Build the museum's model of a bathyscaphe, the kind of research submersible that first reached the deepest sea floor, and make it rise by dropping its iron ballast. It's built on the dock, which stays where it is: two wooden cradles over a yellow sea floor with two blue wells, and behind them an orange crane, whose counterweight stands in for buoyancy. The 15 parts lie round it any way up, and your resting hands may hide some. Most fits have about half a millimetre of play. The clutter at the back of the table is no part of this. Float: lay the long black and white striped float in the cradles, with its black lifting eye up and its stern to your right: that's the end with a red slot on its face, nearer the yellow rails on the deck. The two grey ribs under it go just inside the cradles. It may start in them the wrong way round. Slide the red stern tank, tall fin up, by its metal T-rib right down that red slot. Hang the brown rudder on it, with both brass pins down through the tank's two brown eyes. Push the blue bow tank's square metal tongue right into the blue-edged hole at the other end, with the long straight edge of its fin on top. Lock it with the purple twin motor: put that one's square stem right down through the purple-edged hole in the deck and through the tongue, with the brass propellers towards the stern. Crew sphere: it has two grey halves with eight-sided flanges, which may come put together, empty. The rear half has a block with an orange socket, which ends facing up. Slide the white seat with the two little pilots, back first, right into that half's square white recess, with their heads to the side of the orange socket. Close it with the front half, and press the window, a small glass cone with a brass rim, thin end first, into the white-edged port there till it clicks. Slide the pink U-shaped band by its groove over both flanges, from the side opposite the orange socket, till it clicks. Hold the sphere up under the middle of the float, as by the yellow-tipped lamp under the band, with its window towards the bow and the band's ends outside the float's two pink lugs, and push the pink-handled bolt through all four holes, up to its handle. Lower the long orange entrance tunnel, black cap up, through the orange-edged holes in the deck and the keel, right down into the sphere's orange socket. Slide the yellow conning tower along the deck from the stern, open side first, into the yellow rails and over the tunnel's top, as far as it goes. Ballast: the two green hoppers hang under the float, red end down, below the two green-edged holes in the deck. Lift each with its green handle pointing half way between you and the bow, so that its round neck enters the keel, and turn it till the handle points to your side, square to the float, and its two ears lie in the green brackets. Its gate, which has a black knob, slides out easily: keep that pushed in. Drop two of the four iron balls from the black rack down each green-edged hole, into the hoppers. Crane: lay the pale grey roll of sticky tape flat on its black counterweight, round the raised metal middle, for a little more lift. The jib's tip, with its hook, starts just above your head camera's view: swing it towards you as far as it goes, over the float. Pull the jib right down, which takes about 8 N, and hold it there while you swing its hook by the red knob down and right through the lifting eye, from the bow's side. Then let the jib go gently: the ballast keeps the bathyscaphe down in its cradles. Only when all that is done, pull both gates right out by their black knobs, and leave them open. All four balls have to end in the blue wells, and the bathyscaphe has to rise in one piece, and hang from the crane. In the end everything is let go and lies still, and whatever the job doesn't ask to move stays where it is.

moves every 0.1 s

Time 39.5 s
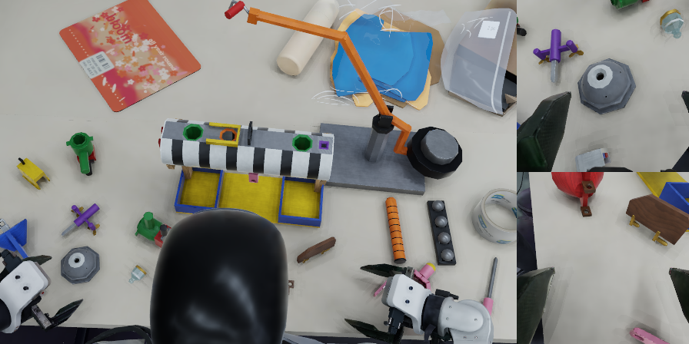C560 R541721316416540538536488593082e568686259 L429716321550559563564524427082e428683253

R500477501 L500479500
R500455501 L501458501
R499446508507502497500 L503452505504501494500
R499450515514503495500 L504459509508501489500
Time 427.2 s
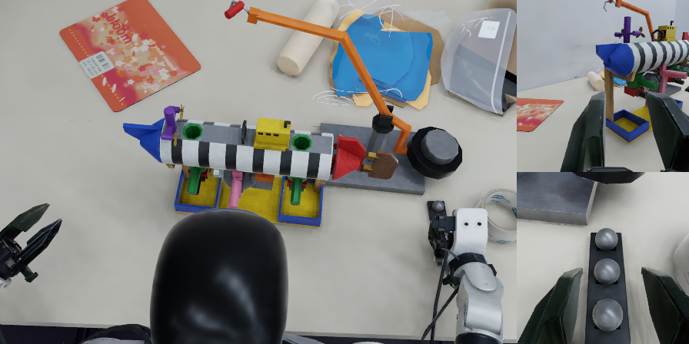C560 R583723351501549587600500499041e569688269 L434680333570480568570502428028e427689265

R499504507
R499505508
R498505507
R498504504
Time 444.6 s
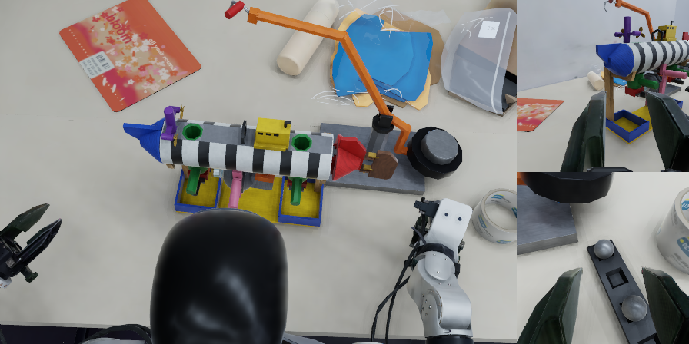C560 R580719352535549580592500460042e566692269 L434680333570480568570502428028e427689265

R497502499
R497502499
R497502499
R498501499
hold
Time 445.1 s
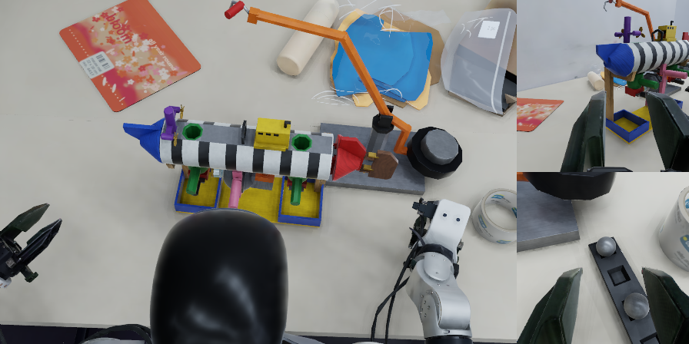C560 R579719351534550580592500461042e566692268 L434680333570480568570502428028e427689265

hold
hold
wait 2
R502503505
R505507511
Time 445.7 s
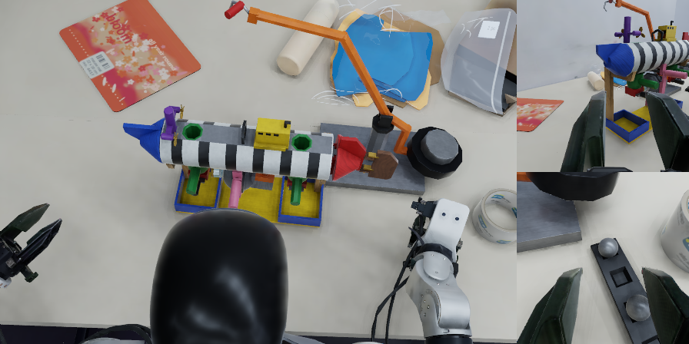C560 R579719352533549580592499462042e566692269 L434680333570480568570502428028e427689265

R507510515
R508511514
R505509509
R504508507
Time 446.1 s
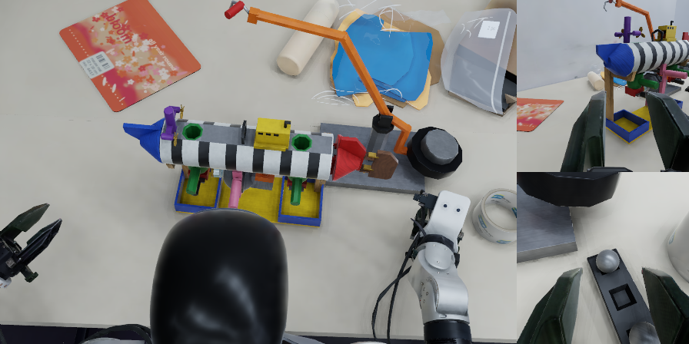C560 R581722357534549580592499462042e566693274 L434680333570480568570502428028e427689265

R503506507
R503506508
R502505505
R501505505
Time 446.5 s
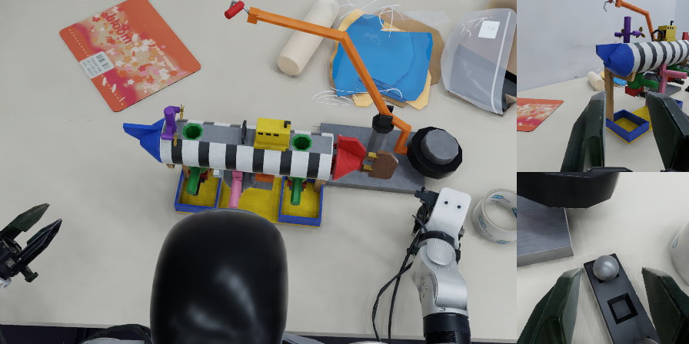C560 R583724359534549580592498462042e565693276 L434680333570480568570502428028e427689265

R501504506
R501504508
R501505507
R500504504
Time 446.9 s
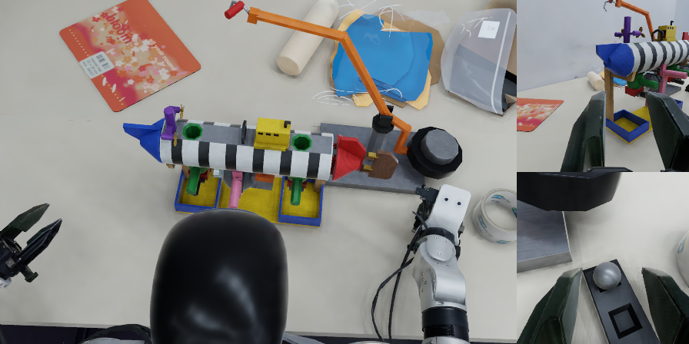C560 R583725361534549580592499462042e565693278 L434680333570480568570502428028e427689265

R500502502
R499500502
R499500502
R498500502
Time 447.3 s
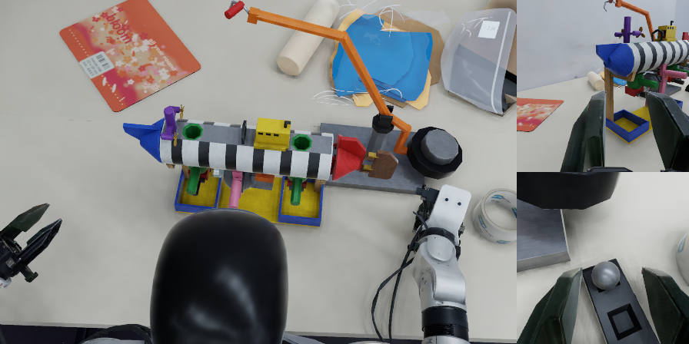C560 R584725361534550580592498462042e565693278 L434680333570480568570502428028e427689265

R498500502
hold
hold
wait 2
R500500500500500501495
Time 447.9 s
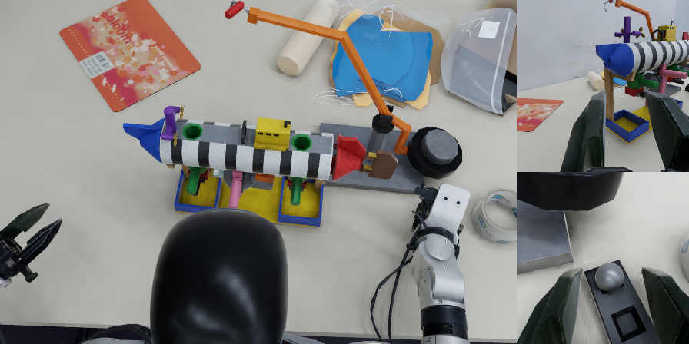C560 R583725361534550580592499462041e565693279 L434680333570480568570502428028e427689265

R500500500500500501495
R500500500500500501492
R500499500500500501492
R500500500500500500492
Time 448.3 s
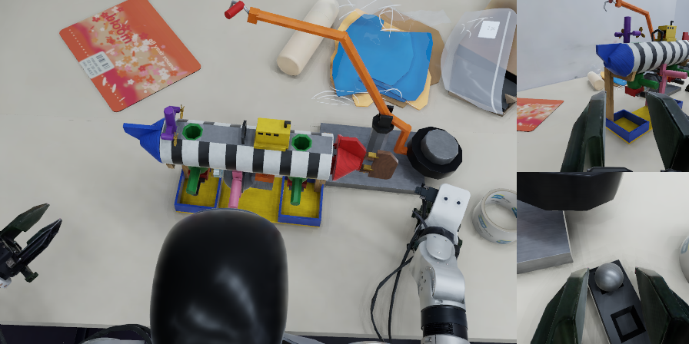C560 R583725361534550580592499462030e565693279 L434680333570480568570502428028e427689265

R500500500500500500492
R500499500500500500492
R500499500500500500492
R500499500500500500492
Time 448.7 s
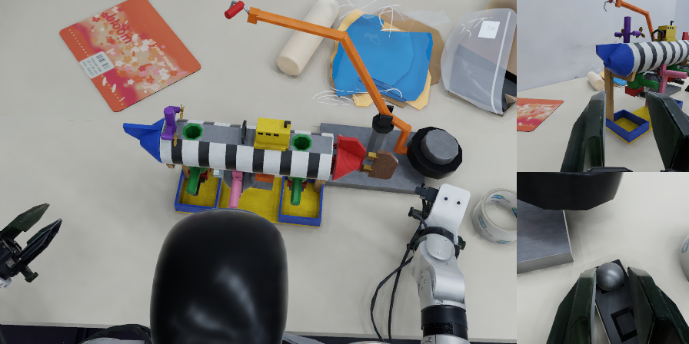C560 R583725361534550580592499462020e565693279 L434680333570480568570502428028e427689265

R500499500500500500492
R501500500500500500492
R501499500501500500495
R501500500501500500506
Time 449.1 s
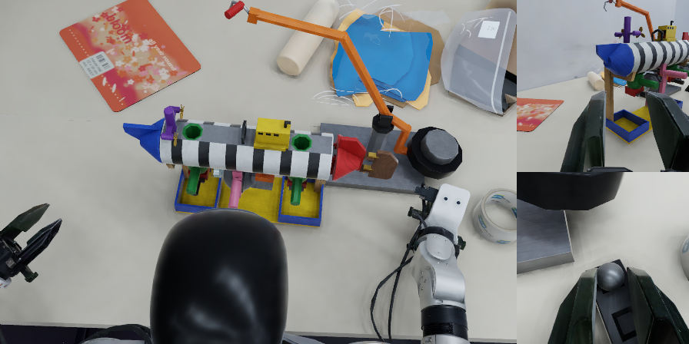C560 R583725361533550580592500462020e565693279 L434680333570480568570502428028e427689265

hold
hold
hold
hold
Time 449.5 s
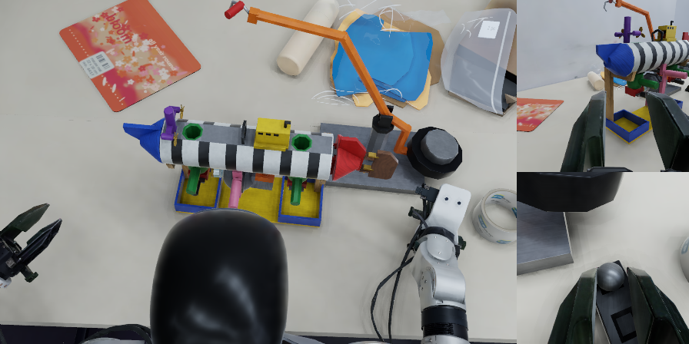C560 R583725361533549580592500462020e565693279 L434680333570480568570502428028e427689265

R500493499
R500486500
R497472500500498500500
R495463501500497499500
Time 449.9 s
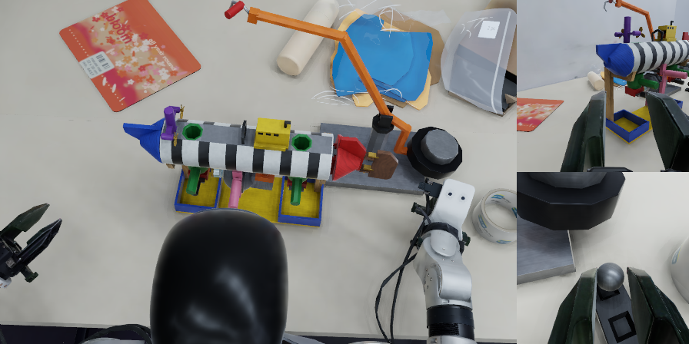C560 R583719361533549581593499463020e567691278 L434680333570480568570502428028e427689265

R485453502502491499500
R477448502504486499500
R470445502506483499500
R467445502507481498500
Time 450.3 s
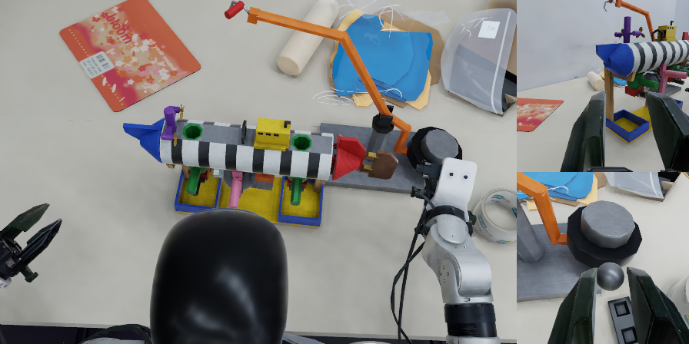C560 R576701362520544588598498478020e572685278 L434680333570480568570502428028e427689265

R466445501506481498500
R467445500505482498500
R468446500505483498500
R470448499504484498500
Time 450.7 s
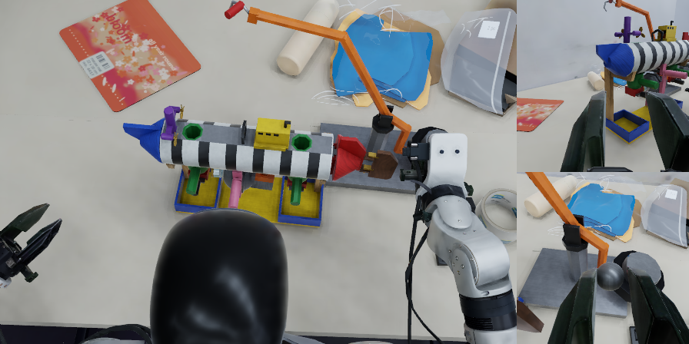C560 R564681363502537593600495500020e576677281 L434680333570480568570502428028e427689265

R469450498504483498500
R467451498504482498500
R465460498504481497500
R465468498503481496500
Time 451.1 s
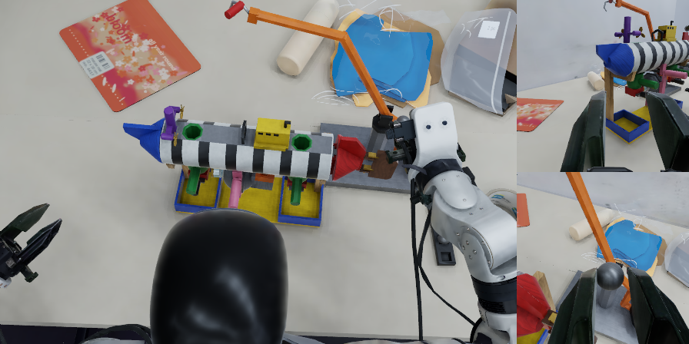C560 R551663363481530594597489523020e578667286 L434680333570480568570502428028e427689265

R463484498502481496500
R463493498503481496500
R462502498504482496500
R461503498505482496500
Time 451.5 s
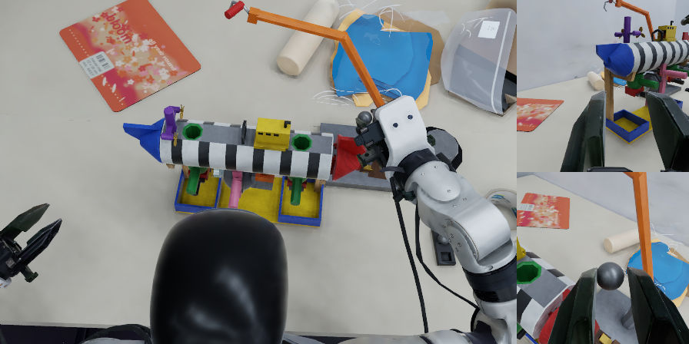C560 R537660361460528587587483546020e577664289 L434680333570480568570502428028e427689265

R473503499504488498500
R477505499503490498500
R478506499503491498500
R477506499504491498500
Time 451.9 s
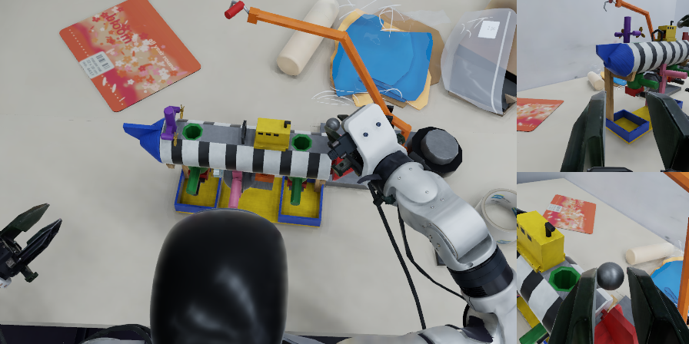C560 R527663360448527581579478558020e576666292 L434680333570480568570502428028e427689265

R482505499503493499500
R486505500502495499500
R490504501502497500500
R492504502502498500500
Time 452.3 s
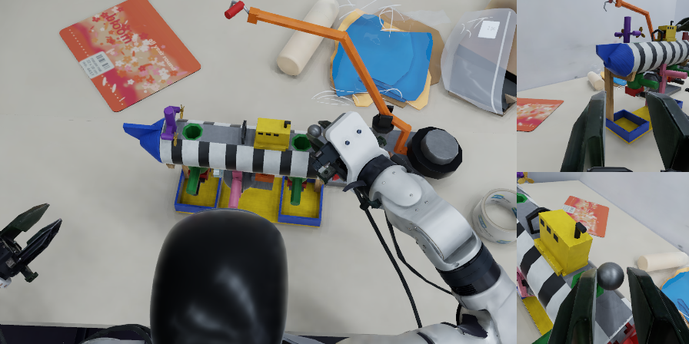C560 R521665359443526578574476563020e575668293 L434680333570480568570502428028e427689265

R494503502
R495503502501499500500
R495502502
R495501502502499500500
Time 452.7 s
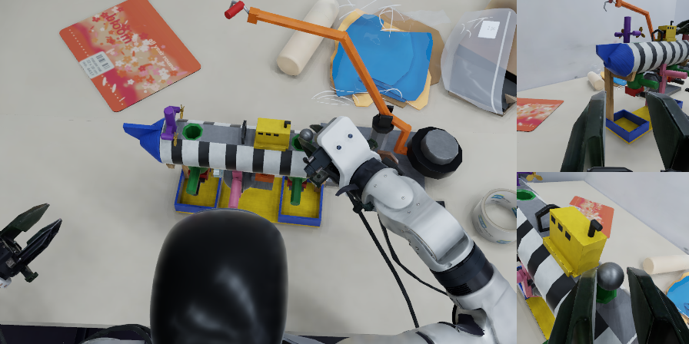C560 R519668358441526576572476565020e575670294 L434680333570480568570502428028e427689265

R496501502
R499499503
R500498503
R501497503
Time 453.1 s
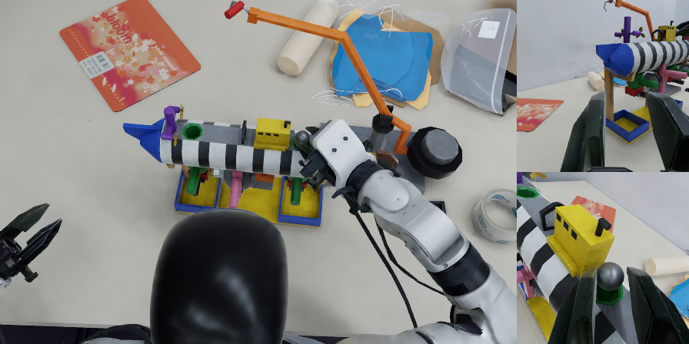C560 R518668358440526576572475565020e574670294 L434680333570480568570502428028e427689265

R501496503
R502496503
R502497503
R502498503
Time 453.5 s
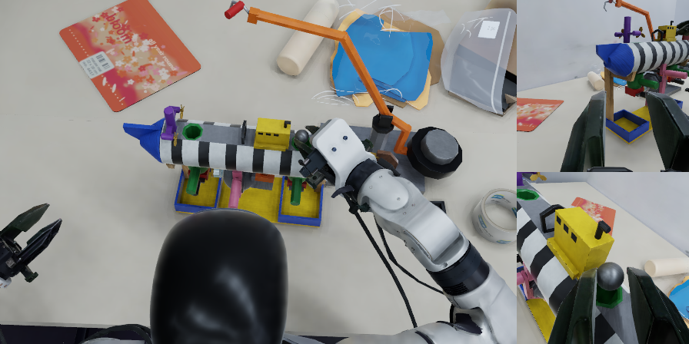C560 R517668358440525576572475565020e574670294 L434680333570480568570502428028e427689265

R502498502
hold
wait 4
R500502500
R500504500
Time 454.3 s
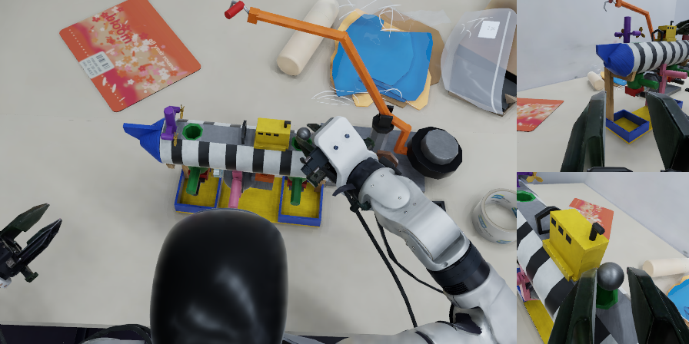C560 R518668359441524577572474564020e574670294 L434680333570480568570502428028e427689265

R500505500
R499506499
R498507499
R498507498
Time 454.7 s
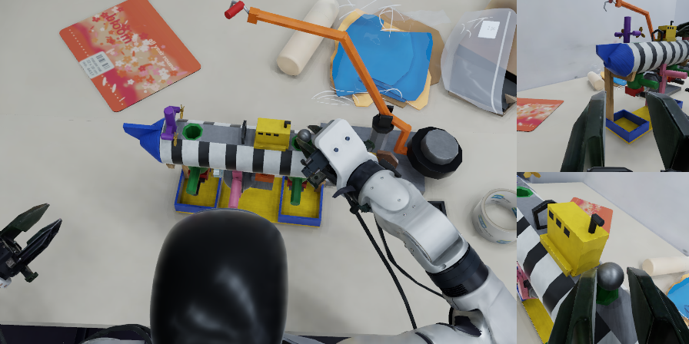C560 R518669359441524577573475564020e574671294 L434680333570480568570502428028e427689265

R498505499
R498503499
R498502499
R499502499
